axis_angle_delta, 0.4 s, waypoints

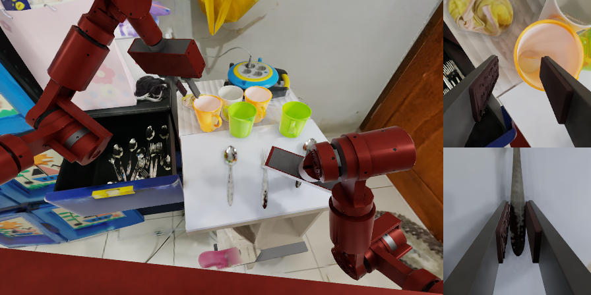R 435 -172 25, 50 -21 -84, -38 -93 1, 14. L 620 146 138, 32 -25 -91, -31 -94 14, 37. Base. Head 6 49. Camera 109 7 493, 65 6 -75, 9 -100 0

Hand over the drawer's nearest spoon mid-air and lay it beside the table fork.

right position: 0.0 0.0 -0.5; gripper: 0.0
left gripper: 3.5
base: 0.0 0.0 0.0
head: 0.0 -0.1
